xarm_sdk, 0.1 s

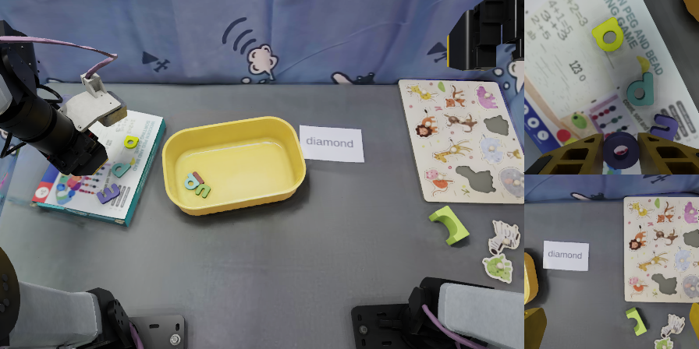R 273 -272 310, 47 0 -88, -1 -100 0, 94. L 277 281 92, 16 -12 -98, -68 -73 -2, 22. Camera -25 33 625, 44 -5 -90, -5 -100 3
right.set_servo_cartesian([273.3, -272.2, 310.0, -179.7, -27.9, -0.8])
right.set_gripper_position(850)
left.set_servo_cartesian([276.9, 280.7, 92.3, -179.0, -11.5, -42.9])
left.set_gripper_position(200)

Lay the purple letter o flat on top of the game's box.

right.set_servo_cartesian([273.2, -272.2, 310.0, -179.7, -27.9, -0.8])
left.set_servo_cartesian([271.7, 295.0, 79.3, -180.2, -12.5, -44.0])
left.set_gripper_position(102)
